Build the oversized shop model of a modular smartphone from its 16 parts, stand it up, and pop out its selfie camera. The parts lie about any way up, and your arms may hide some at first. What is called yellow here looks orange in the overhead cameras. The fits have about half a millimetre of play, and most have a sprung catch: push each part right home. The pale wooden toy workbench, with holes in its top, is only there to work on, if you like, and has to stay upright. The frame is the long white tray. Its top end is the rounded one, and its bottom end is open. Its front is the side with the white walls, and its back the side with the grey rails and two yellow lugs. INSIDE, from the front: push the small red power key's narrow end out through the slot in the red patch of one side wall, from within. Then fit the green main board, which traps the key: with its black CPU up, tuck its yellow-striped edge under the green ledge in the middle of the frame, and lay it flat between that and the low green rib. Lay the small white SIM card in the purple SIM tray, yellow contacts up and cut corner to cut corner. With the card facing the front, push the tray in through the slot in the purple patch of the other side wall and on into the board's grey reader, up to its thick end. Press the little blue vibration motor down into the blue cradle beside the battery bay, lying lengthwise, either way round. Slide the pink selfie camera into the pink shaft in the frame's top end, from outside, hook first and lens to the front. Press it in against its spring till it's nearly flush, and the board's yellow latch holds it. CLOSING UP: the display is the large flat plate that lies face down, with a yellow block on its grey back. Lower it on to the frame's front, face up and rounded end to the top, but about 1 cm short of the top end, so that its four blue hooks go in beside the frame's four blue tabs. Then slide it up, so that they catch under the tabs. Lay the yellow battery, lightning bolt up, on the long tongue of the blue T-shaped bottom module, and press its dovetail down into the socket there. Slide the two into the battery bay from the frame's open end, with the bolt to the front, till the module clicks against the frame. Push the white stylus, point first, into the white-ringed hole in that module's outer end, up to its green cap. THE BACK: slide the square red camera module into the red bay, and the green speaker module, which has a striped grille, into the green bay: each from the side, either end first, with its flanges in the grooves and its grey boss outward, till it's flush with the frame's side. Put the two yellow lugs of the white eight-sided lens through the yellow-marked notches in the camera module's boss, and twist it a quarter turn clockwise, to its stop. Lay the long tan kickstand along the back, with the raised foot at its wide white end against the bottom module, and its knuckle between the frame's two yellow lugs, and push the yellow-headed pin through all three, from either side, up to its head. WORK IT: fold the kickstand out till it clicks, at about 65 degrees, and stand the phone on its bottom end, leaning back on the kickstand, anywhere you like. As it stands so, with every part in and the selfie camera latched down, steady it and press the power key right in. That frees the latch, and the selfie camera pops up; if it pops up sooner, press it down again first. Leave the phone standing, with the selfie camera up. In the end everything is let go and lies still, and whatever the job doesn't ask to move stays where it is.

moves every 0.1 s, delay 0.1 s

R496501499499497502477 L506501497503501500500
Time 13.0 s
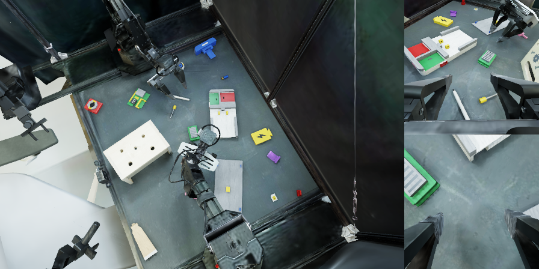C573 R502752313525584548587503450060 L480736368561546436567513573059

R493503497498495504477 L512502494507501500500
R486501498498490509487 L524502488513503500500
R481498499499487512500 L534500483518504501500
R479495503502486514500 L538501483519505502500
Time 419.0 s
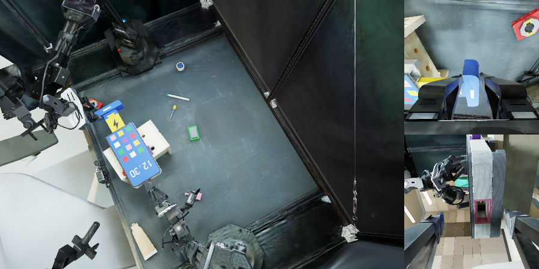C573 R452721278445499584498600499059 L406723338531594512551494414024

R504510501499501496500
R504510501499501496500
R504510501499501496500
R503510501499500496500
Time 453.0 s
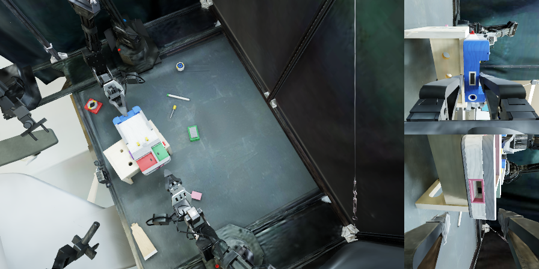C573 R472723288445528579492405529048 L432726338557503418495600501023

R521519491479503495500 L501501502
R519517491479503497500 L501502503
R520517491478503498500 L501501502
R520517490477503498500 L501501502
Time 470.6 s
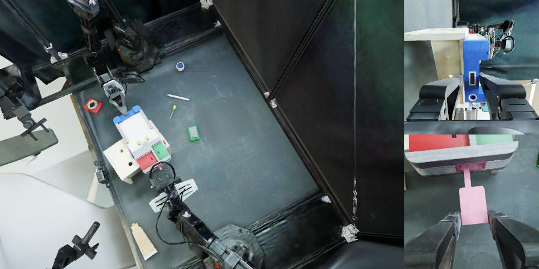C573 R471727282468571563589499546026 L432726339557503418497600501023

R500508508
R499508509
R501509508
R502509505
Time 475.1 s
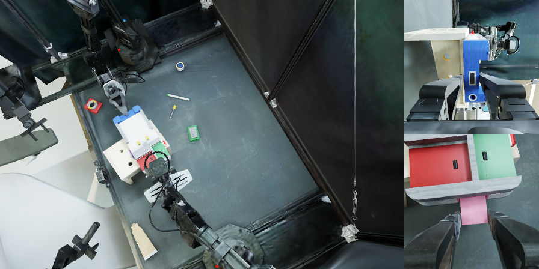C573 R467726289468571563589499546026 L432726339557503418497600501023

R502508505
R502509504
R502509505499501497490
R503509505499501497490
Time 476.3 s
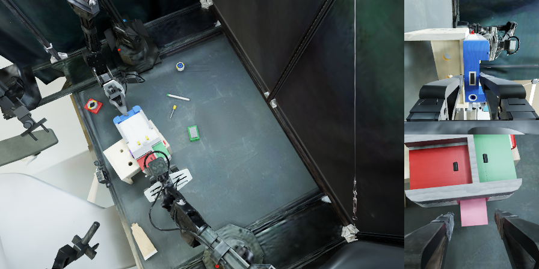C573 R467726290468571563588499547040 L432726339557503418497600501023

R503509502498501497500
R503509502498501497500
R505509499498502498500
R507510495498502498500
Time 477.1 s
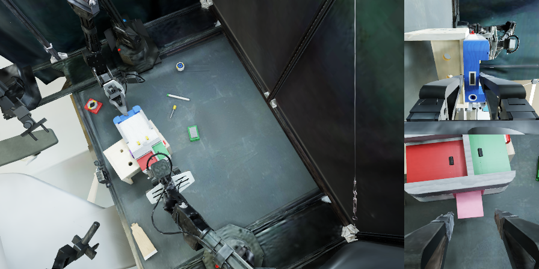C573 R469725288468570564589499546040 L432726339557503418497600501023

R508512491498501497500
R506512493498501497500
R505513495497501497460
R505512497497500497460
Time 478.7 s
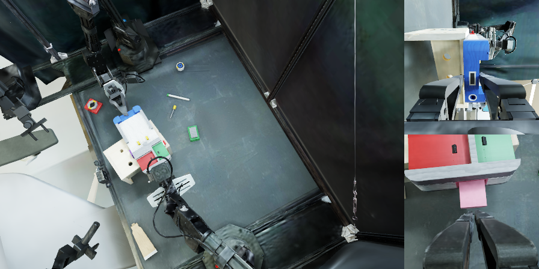C573 R469727286468571563588499547000 L432726339557503418497600501023

R499508509498502498500
R500507510498502498500
R499507510
R500508510
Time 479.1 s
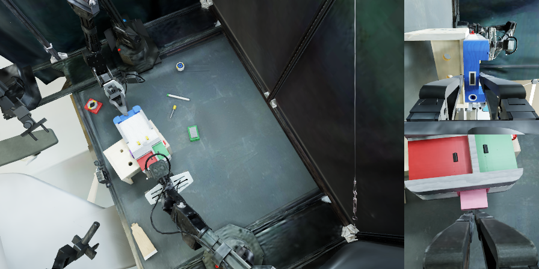C573 R468727288468571563589499546000 L432726339557503418497600501023

R499507510
R499506510
R498504512
R498505512
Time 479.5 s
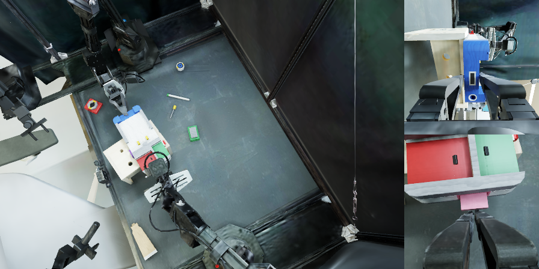C573 R467727289469572562589499546000 L432726339557502418497600501023

R498504513
R498504513 L502501499
R498504514 L503501499
R498503514 L504501499
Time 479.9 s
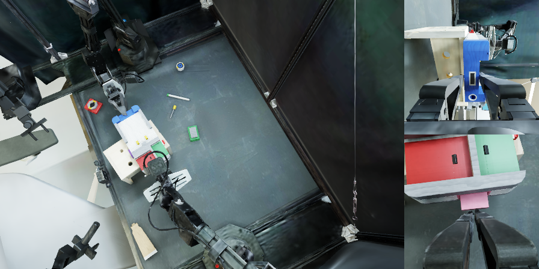C573 R467728289469573562589498546000 L431726339557502418497600501023

R498502513 L505500499
R498498511 L505500500
R499499510 L505500500
R499498511 L505500500
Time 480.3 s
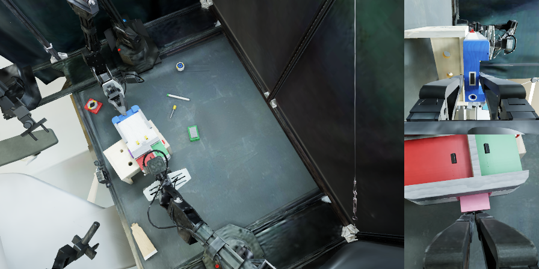C573 R466729290470574561589498546000 L431726339556503417497600501023

R499499511 L505500499
R499499510 L505500499
R499497511 L505500499
R499498510 L505500499
R499497511 L505500499
R499498510 L505500500
R499497511 L505500500
R499497511 L505500500
R499497511 L505500499
R499497511 L505500499
R499498511 L505500500
R499497511 L505501499
R499498511 L505501500
R499498511 L505500500
R500498509 L505500500
R501497508 L505500499
R504498504 L505501499
R506497500 L505500499
R508499497 L505500500
R508500495 L504500500
R507501495 L503501500
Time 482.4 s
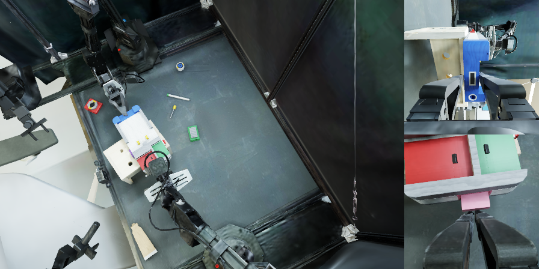C573 R468727289469572562589498546000 L432726339557502418497600501023

R507503495
R507504495
R505506497498500497500
R504508499498500497500
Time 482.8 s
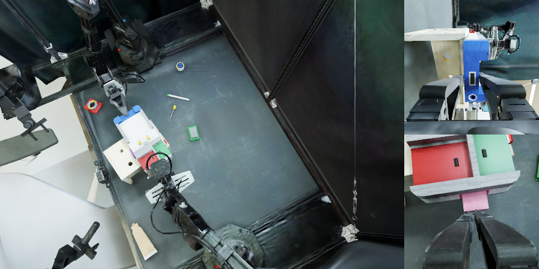C573 R469724288469571564589499545000 L432726339557503418497600501023

R502509500498500497500
R502509501498501498500
R502509501498501498500
R502509501498501498500
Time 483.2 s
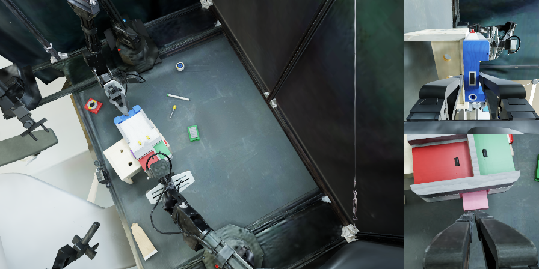C573 R469724288469571563589498546000 L432726339558503418497600502023

R503510500498501498500
R502509500498501498500
R503509500498501498500
R502509501498501498500
R502509500498501498500
R502509500498501498500
R502508501
R502509501498501498500
R502509500498501498500
R502509500498501498500
R502509500498501498500
R503509501498501498500
R502509500498501498500
R502508501
R502507501
R502507501
R502507500
R502507501
R502507501
R502507500
R502506501
R502507500
R502507501
R502508500
R503508500
R503509501
R504511500
R504512499
R505512500498501498500
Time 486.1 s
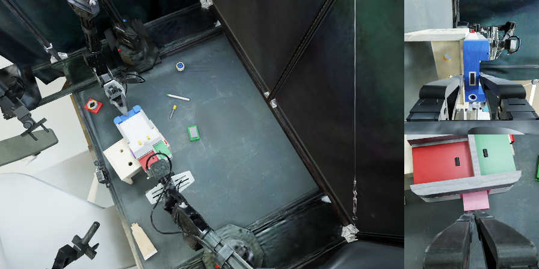C573 R469725288468571563589498546000 L432726339558503418497600501023

R504511501498501498500
R503511503498501498500
R502510505498501498500
R501509506498501498500
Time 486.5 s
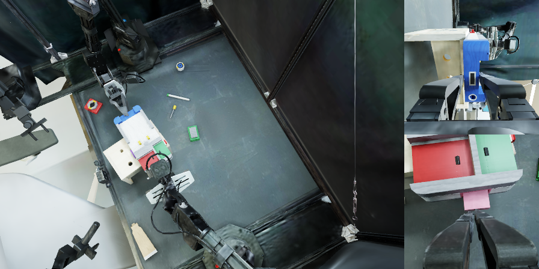C573 R469725288468571563589498546000 L432726339557503418497600501023

R501507508
R500505510 L500500499
R498503510 L501499498
R498503510 L502499499
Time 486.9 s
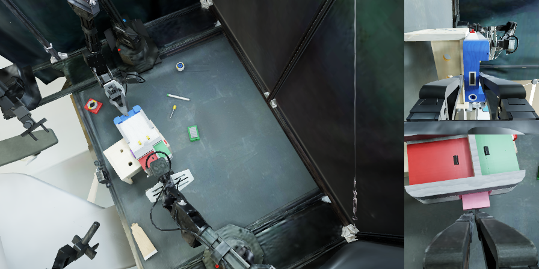C573 R468727289469572562589498546000 L432726339557503418497600501023

R497501512 L501500498
R496500513 L501500498
R496501513 L503500498
R497500513 L505501499
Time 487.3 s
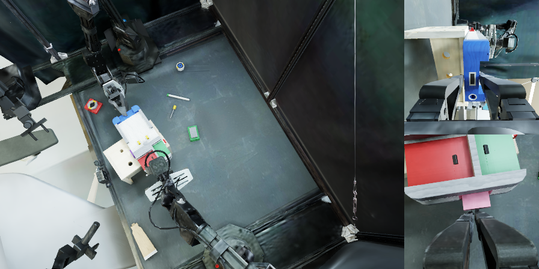C573 R468727290470573561589498546000 L431726339556502417498600501023

R497499512 L506501499
R497499512 L508501499
R497495511 L508500499
R498494510 L508500499
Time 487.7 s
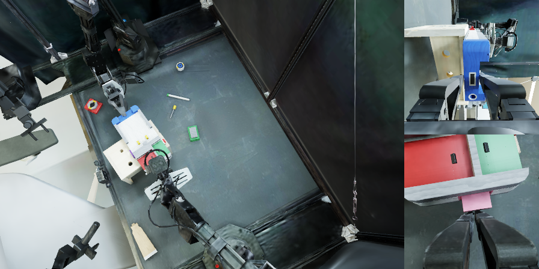C573 R468729291471574561589497546000 L431726338555502417498600502023

R498495510 L508500500
R497495510 L508500500
R498495510 L508500500
R497494510 L508500500
R497495510 L508500500
R498495510 L508500499
R498494510 L508500500
R498494510 L508500500
R498494510 L508500500
R498495510 L508500499
R497494510 L508500500
R498495510 L508500500
R498494510 L508500500
R498495509 L508500500
R500495507 L508500500
R501494505 L508500499
R504494499 L508500500
R507494494 L508500500
R506496495 L507500500
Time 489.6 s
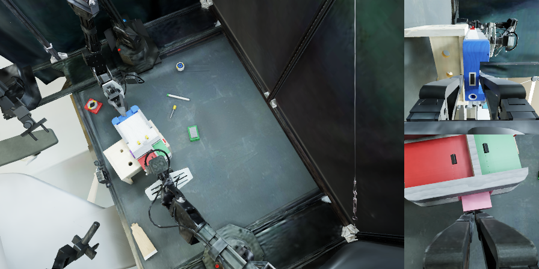C573 R468727290470573561589498546000 L431726338556502417498600501023

R506499493501499502500 L506500500
R507504491499499502500 L504500500
R507506490499499502500 L504500500
R507508492500497505500 L504500500
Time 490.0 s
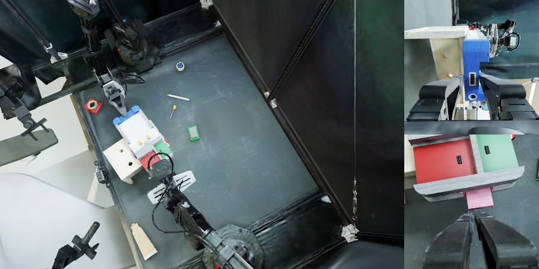C573 R469725288467570563588500547000 L432726338556503417497600501023

R507508494502495509500 L504500501
R508509497504495513500 L503500501
R508508498506496515500 L503500501
R507508499509497513500 L503500501
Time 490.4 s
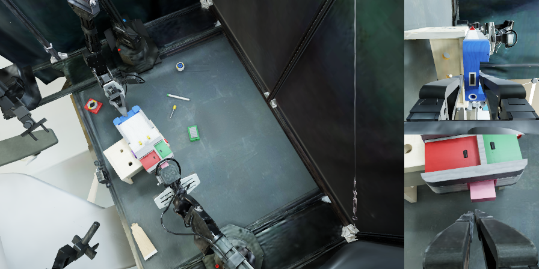C573 R470725286453562563584509554000 L432726338557503418497600501023

R505508499510498512500 L503500501
R505507500511500511500 L503500501
R505508501511503510500 L503500501
R506509503511503508500 L503500501
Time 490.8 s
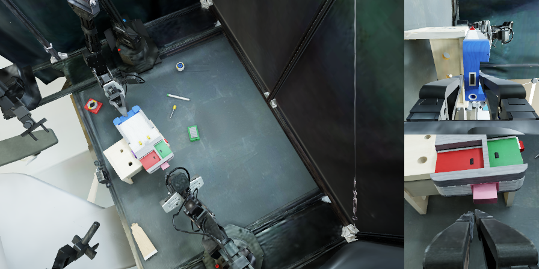C573 R470725286441543569579512560000 L432726338557503418497600501023

R506510502511503506500 L503500501
R505510501512503503500 L503500501
R504510501513503501500 L503500501
R504510500511503500500 L503500501
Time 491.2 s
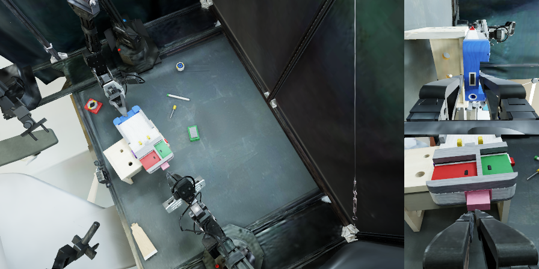C573 R471724288440525576580508560000 L432726338557503418497600501023

R505510500510503499500 L503501501
R505510499505503498500 L503500501
R504511498501502498500 L503500501
R504512497 L503500501
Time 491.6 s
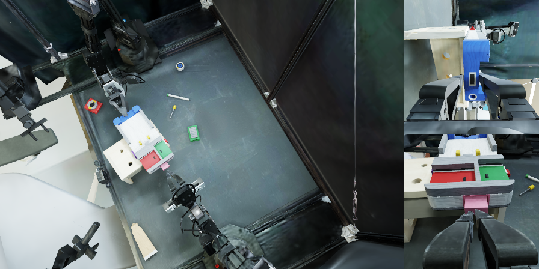C573 R471724289442514580581501558000 L432726338557503418497600501023

R505512498498501497500 L503501501
R504512497498500497500 L503500501
R504511497498500497500 L503500501
R504511497498501498500 L503500501
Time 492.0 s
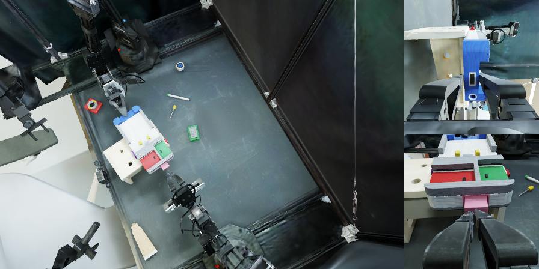C573 R471724289442513581581501558000 L432726338557503418497600501023

R504511498498501498500 L503500501
R504511497498500497500 L503500501
R504511497498500497500 L503500501
R504511498497501497500 L503500501
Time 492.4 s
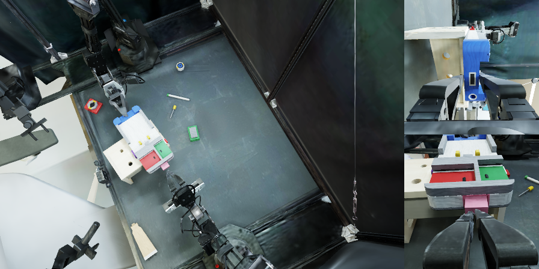C573 R471724289442513581581501558000 L432726338557503418497600501023

R504511498497501498500 L503500501
R503509498 L503500501
R503509498 L503500501
R503510497 L503500501
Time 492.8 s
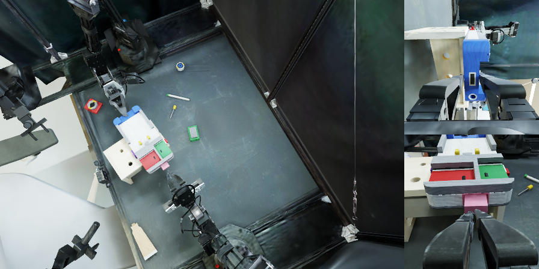C573 R471725289443514581582501558000 L432726338557503418497600501023

R504510498 L502500501
R503510498498500498500 L503500501
R503510498498500498500 L503500501
R505511498498501497500 L503500501
R504511498497501498500 L502500501
R504511498497501498500 L502500501
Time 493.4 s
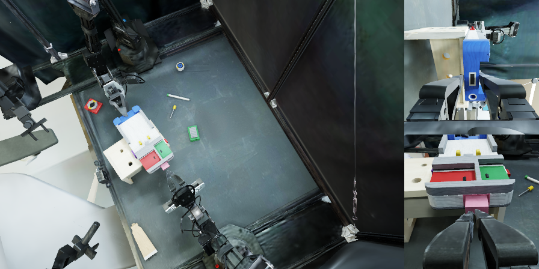C573 R471724289442513581581500558000 L432726338557503418497600501023

R503510497498500498500 L503500501
R503510497497500498500 L503500501
R503511498497500498500 L503500501
R504511500498500498500 L502500501
R504513501498501498500 L503500501
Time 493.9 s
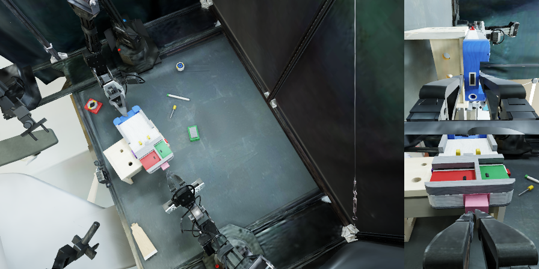C573 R471725288442514580581500558000 L432726338557503418497600502023

R504514503498501498500 L502500501
R504514504498501498500 L503500501
R504513506498501499500 L502500501
R503510506 L503500501
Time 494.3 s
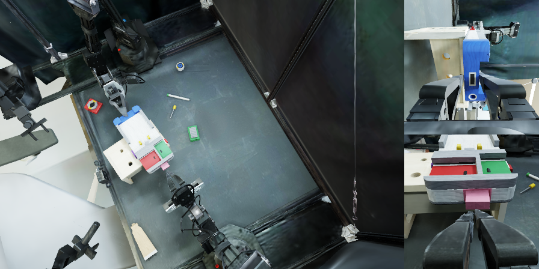C573 R471727289442514580581500559000 L432726338557503418497600502023

R502508507 L503499501
R500507507 L503500501
R500506507 L503500501
R501506507498502499500 L503500501
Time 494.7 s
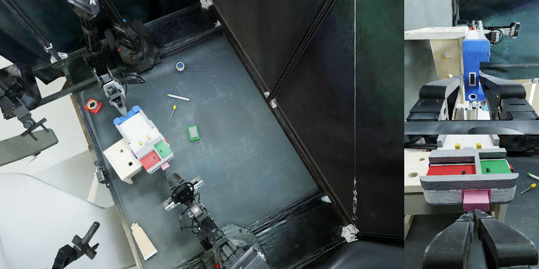C573 R470727291441514580581500559000 L432726338557503418497600502023

R501506507498502499500 L503500501
R501506505 L502500501
R503506504 L502500501
R502506503 L503500501
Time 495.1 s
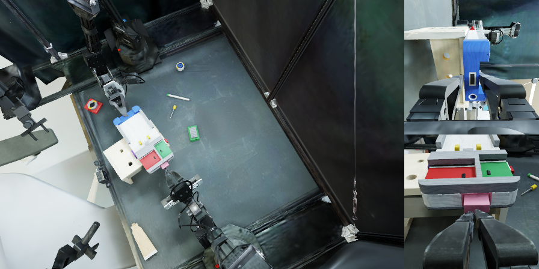C573 R469727292442514580581500559000 L432726338557503418497600501023

R503507503 L503500501
R502506503 L503500501
R503507503 L503500501
R502506503 L503500501
R502506503 L503500501
R503506503 L503501501
R503506503 L503500501
R503506503 L503500501
R503506503 L503500501
R503506503 L503500501
R503506503 L503500501
R503506503 L503500501
R503507503 L503500501
R503506503 L502500501
R502506503 L502500501
R502506504 L503500501
R501505506 L503500501
R500504507 L503500501
R499504508 L503500501
R499504509 L504501501
R498502510 L504501501
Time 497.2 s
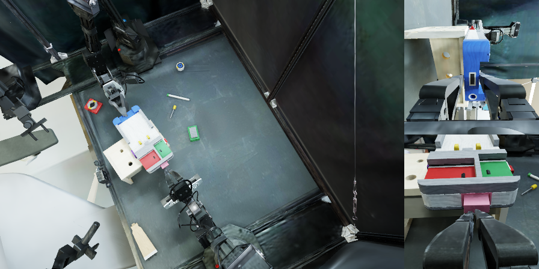C573 R469728292442515580581500559000 L431726338556503417498600501023

R499503511 L505500500
R499502511 L506500501
R498502511 L508501501
R498501511 L510501501
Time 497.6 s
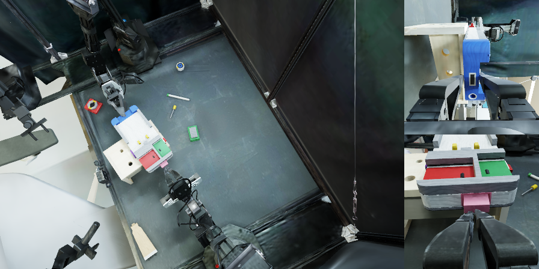C573 R468728293442516580581500559000 L430726338555502416498600501023

R498501511 L511501501500497501490
R498501510 L512501502501496501490
R499502509 L514501502501496501490
R499501509 L515501502500495501490
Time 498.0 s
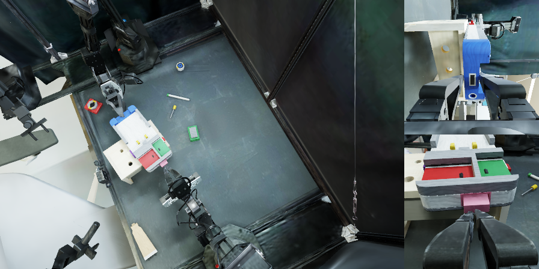C573 R468728294442516580581500559000 L428726338553502415498600501023

R499501509 L516501502500495501490
R499501508 L515501503500495501490
R499501508 L516501503500495501490
R499501508 L516501503500495501490
R499501509 L516502503500495501490
R499501508 L515501502500495501490
R499501508 L516501503500495501490
R499501508 L516502503500495500490
R499501508 L516502503500494501490
R499500508 L516501503501494501490
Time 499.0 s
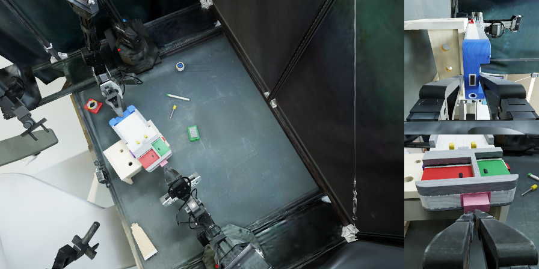C573 R468728294442516580581500559000 L428726337552502415498600501023

R499502508 L517501503501494501490
R499502508 L516502503501494500490
R498500508 L516502503500494500490
R499501508 L517501503500494500490
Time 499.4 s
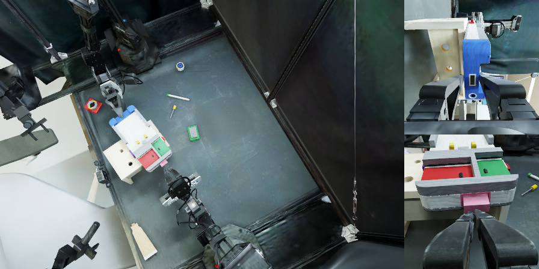C573 R468728294442516580581500559000 L428725337552503415497600501023

R499501508 L517501503500494501490
R499501508 L517502503501494501490
R499501508 L516501502501494501490
R499501507 L517501502500494501490
R500501506 L517501503500495501490
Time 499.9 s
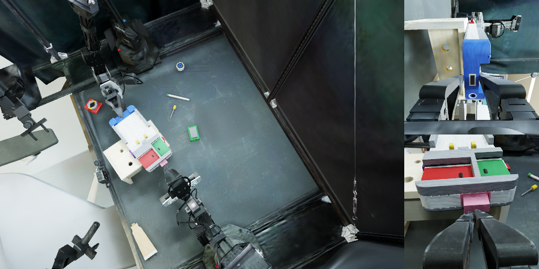C573 R468728294442516580581500559000 L428726337552503415497600502023

R502502504 L517502503500494501490
R503502502 L517502503501494500490
R504502500 L517502503501494501490
R506502499 L517502503500494501490
R506502497 L517501503500494500490
R507503495 L516501503500495501490
R508502493 L513501503500496500490
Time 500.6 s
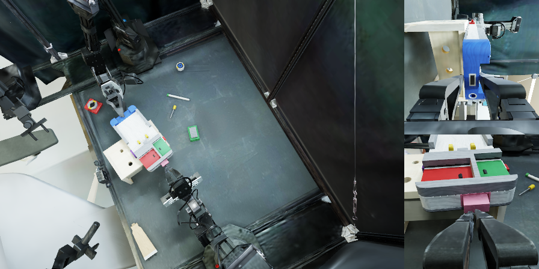C573 R469727294443515581582500558000 L429726337554503416497600502023

R509502492 L511501502500496500490
R510503491 L509501503500497500490
R510506491 L507500502
R511507492497501498500 L506500502
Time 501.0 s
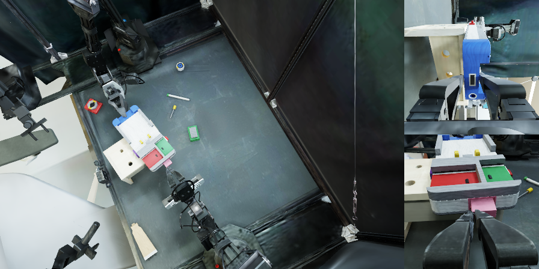C573 R471725292442513581581500558000 L431726338555503417498600502023

R510507492497501498500 L506501502
R508508494497501498500 L505501502
R508509495498501498500 L505501502
R509509495498501498500 L505500502
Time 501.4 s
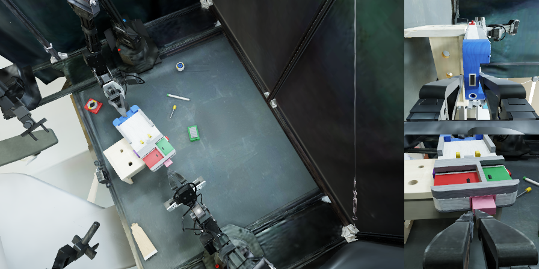C573 R472724290442513580581500558000 L431726338555503417498600502023

R508509496498501498500 L505500502
R507509497497501498500 L504500502
R506510498497501498500 L505500502
R506511499497501498500 L505500502
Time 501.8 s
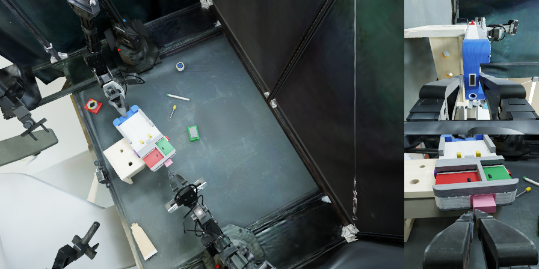C573 R473723289442513580581500559000 L431726338556503417498600502023

R506511499497501498500 L505500502
R506511499497501498500 L505501502
R506510499497501498500 L505500502
R506511499497501498500 L504501502
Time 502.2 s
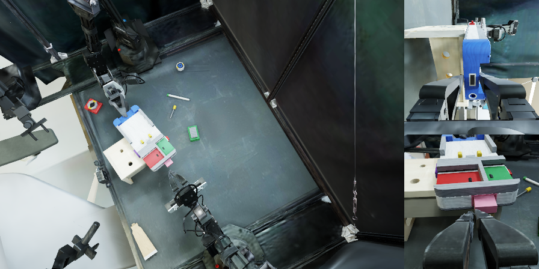C573 R473723289441513580581500559000 L432726338556503417498600502023

R506511499497502499500 L504500502
R505510499497502499500 L503501502
R505511499497501498500 L503500502
R504511498497501498500 L503500502
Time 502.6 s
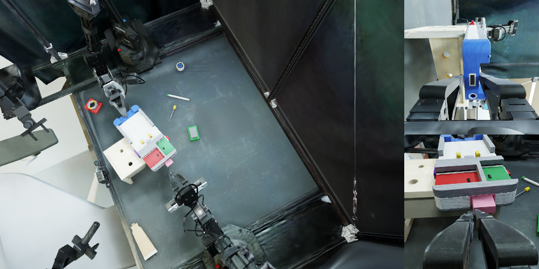C573 R473723289442513580581500558000 L432726338556503417498600502023

R505511499497501498500 L503500502
R504510499498501498500 L503500502
R504510498 L503500502
R504510499 L503501502
R504511498497500498500 L503500502
R504511498497500498500 L503500502
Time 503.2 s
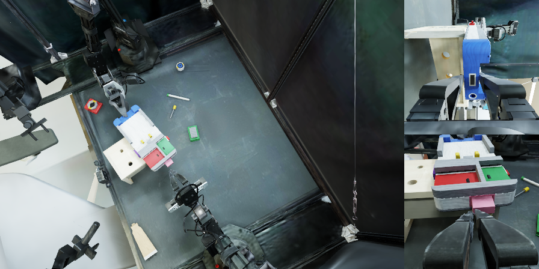C573 R473723289442513581581500558000 L432726338556503417498600502023

R504510498497501498500 L503500502
R506511499497502498500 L503500502
R505510499497501498500 L503500502
R504510499 L503500501
